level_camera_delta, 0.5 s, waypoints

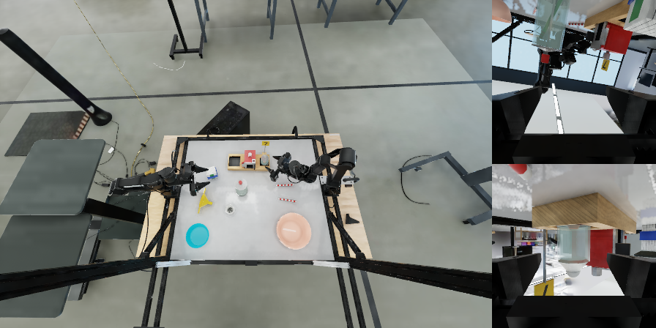R 122 956 453, -76 32 57, -59 1 -80, 80. L -226 860 332, 96 19 20, -24 22 95, 80. Camera 1026, -2 91 42, 100 3 0

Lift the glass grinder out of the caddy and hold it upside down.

R468513524500499500500
